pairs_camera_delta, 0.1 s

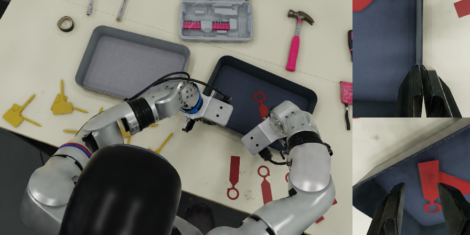R 238 35 925, 9 23 97, -57 -79 24, 35. L 92 10 928, 52 39 76, -42 89 -16, 3. Camera 925, 0 -31 -95

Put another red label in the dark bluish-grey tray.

R: position x=-6 y=-6 z=-17 rotation rx=+2.9 ry=-1.7 rz=+10.9 grip=+5 | L: grip=-3
